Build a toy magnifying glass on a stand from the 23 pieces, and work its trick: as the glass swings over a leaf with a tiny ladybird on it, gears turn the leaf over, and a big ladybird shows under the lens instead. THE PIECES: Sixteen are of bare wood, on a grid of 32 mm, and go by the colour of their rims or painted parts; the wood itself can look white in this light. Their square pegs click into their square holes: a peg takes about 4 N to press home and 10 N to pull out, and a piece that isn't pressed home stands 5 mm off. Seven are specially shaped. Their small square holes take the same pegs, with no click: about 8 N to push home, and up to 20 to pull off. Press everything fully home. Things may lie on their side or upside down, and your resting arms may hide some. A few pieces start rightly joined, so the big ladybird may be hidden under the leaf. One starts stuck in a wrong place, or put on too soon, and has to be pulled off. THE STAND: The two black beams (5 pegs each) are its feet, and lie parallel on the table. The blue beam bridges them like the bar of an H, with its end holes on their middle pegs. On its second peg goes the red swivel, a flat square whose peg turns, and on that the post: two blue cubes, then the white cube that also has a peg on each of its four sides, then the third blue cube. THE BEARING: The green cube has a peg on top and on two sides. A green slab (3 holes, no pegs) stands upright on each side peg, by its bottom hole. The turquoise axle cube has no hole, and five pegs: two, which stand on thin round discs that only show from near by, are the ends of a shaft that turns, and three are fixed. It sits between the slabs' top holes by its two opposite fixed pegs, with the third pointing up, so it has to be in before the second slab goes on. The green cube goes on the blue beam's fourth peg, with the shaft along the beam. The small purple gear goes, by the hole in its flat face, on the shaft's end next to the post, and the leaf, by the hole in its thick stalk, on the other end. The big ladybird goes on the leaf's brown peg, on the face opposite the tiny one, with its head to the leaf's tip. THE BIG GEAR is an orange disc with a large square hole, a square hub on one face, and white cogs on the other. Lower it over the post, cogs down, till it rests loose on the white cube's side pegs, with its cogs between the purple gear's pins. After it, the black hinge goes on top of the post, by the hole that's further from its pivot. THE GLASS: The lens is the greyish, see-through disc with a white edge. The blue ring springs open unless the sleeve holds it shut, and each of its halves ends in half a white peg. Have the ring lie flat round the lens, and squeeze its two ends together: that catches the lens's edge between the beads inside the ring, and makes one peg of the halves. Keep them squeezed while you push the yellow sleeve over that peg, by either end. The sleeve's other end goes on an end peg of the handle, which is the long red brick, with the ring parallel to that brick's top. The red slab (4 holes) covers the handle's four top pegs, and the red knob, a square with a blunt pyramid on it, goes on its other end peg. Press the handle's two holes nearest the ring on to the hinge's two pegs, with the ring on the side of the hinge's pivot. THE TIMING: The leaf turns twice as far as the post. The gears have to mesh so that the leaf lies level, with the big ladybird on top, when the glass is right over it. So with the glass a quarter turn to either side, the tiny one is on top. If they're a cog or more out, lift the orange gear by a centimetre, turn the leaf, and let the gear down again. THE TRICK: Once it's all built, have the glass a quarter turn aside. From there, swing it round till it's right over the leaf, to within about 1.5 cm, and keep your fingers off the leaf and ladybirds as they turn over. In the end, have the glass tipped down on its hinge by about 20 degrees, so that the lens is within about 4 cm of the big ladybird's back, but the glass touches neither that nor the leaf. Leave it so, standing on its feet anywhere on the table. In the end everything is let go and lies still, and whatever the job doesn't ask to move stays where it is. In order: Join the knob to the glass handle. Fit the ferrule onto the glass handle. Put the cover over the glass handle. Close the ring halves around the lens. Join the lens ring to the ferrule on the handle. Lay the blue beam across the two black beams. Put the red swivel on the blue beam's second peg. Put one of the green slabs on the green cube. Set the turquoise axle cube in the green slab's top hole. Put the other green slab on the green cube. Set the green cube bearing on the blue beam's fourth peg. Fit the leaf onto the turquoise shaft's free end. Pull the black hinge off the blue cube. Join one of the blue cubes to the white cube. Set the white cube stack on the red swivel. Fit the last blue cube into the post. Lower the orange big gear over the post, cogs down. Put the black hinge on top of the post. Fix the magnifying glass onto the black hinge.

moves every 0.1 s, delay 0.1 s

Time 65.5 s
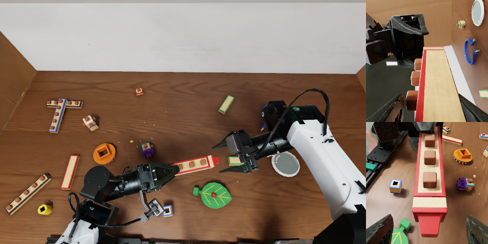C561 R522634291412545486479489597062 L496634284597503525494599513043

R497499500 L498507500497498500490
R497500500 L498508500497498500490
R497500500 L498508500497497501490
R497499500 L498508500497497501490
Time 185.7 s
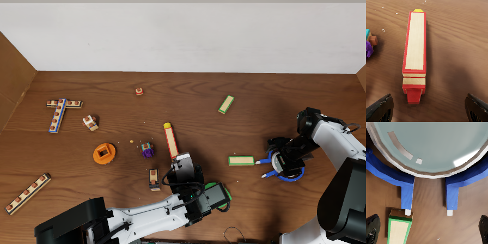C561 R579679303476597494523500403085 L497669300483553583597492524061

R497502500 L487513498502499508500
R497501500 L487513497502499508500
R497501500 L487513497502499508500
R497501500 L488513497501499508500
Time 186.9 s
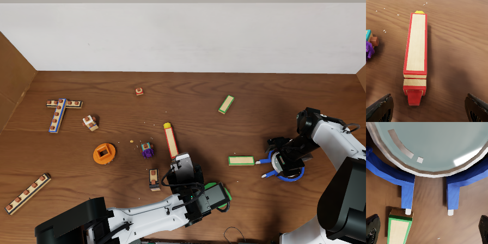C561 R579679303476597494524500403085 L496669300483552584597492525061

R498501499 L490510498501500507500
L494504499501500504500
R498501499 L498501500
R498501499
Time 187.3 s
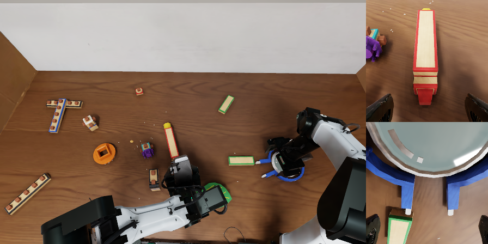C561 R579679303476597494524500403085 L494672300479550584597498525061

R498501500
hold
hold
hold
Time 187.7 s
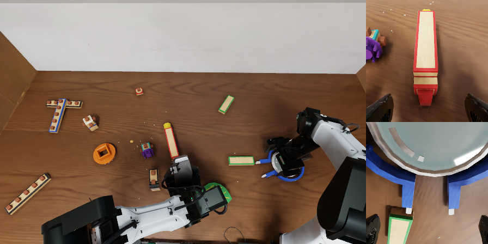C561 R578679303475597494524501403085 L494672300479550584597498525061

hold
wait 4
R497507497
R495513495
R494514494499499500500
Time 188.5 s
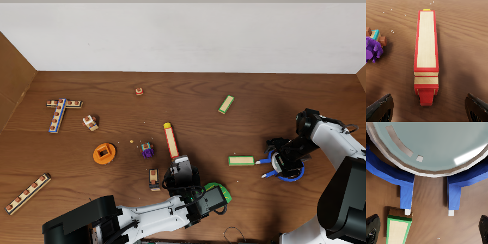C561 R578680302474596494524501403085 L494672300479550584597499525061

R495508497
R496507500
R496508501
R496509500
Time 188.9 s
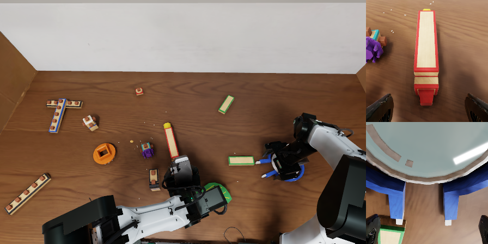C561 R577684301474596493524500403085 L494672300479550584597499525061

R496508499
R497507502500501499500
R498506505
R498505506501501499500
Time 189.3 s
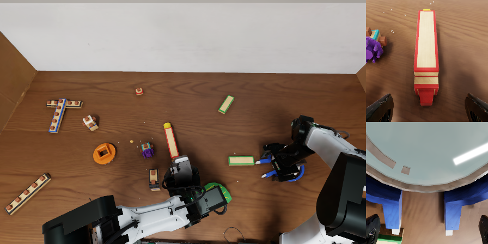C561 R577687301474596493525500403085 L494672300479550584597499525061

R498502505
R498500503
R498500502
R498500502
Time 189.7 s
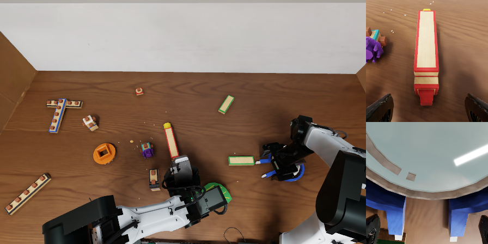C561 R577688302474596494525501403085 L494672300479550584597499525061

R498500502
R498500502
R498500502
R498500502
R498500502
R498499502
R498499501
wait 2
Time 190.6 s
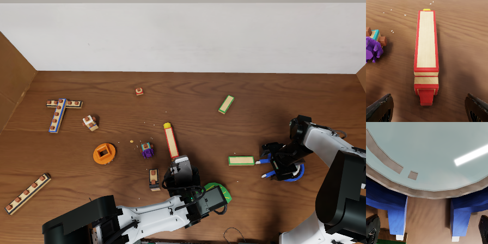C561 R577688302474596494524501403085 L494672300479550584597499525061

hold
R500499501500501499460
R500499501500501499460
R501499501500500499460
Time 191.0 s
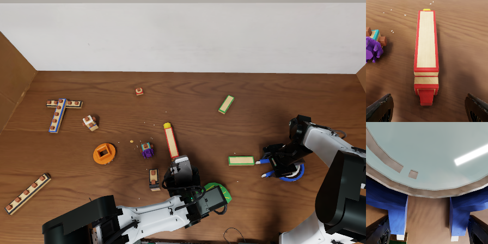C561 R576688302474596494524500403056 L494672300479550584597499525061

R501499501500500499460
R501499501501500499465
R501499501501500499477
R501500500500500499477
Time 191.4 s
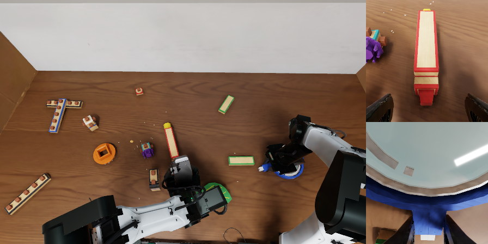C561 R576688302475597494524500403024 L494672300479550584597499525061

R501499500500500499477
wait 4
R501488505503500499490 L498506500
R501477509505500499490 L497513500
R501471510505500499490 L493518505
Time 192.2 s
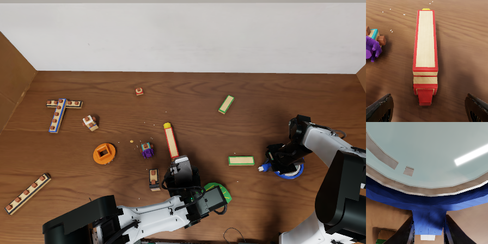C561 R576688302474596494523500403024 L494673300480550584597497525061

R502465512506500498490 L490519510
R503472512506500498490 L491515511
R502481507504500499490 L492512511498500504500
R502487506 L495507507498500503500
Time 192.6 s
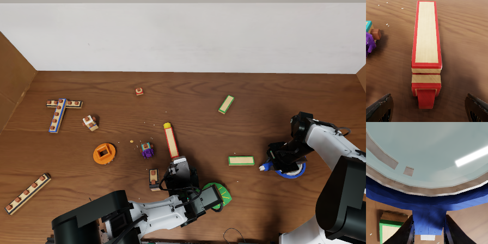C561 R575683301474596493524499403024 L493678302481548585597496524061

R503488508504501499490 L497504504
R503488509504501499490 L497502502
R503488509504500499490 L498502502
R503488509504500499490 L498502502
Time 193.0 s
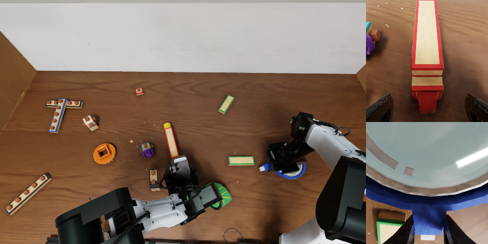C561 R575682301474596492524498403024 L492679303480548585597498524061

R503488509504500499490 L498502502
R503488509505500499490 L498502502
R504488510505500499490 L498502502
R504488510505500498490 L498502502
R504488510505500498490
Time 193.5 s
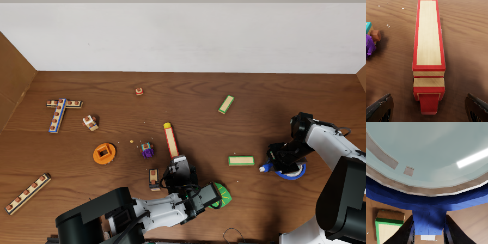C561 R575682300474596492523498403023 L492680303479549585597499524061

R504488510505500499490
R503488510505500499490
R503488510505500499490
R504488510505500499490 L498504507
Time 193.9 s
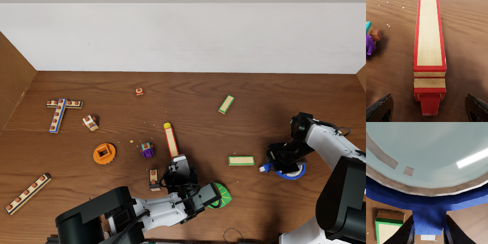C561 R575682300474596492523498403023 L492680303479549585597499524061

R504488510505500498490 L495507514
R504488510505500498490 L492511517499500503500
R504488510505500499490 L492512514498500505500
R503488510505500499490 L494510510498501504500
